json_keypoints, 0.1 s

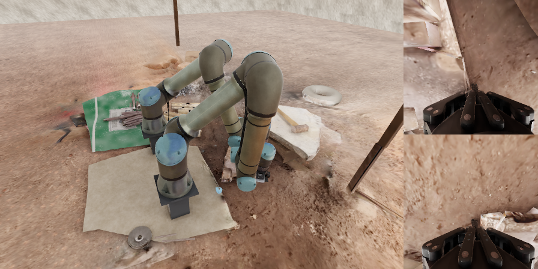R 460 -204 -172, 16 27 -95, -84 54 1, 0. L 496 -145 -173, -8 -18 -98, 84 -55 3, 0. Camera -105 -828 732, 29 74 -60, 93 -36 0
{"right": {"points": [440.6, -236.0, -58.3, 468.7, -209.4, -172.4, 451.8, -198.6, -172.2]}, "left": {"points": [505.8, -123.9, -55.1, 504.2, -150.4, -172.6, 487.4, -139.4, -173.1]}}

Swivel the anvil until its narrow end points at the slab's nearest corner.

{"right": {"points": [434.1, -233.3, -58.1, 462.1, -207.0, -172.3, 445.5, -195.9, -172.1]}, "left": {"points": [502.2, -122.3, -55.6, 499.1, -149.5, -172.9, 482.4, -138.1, -173.3]}}
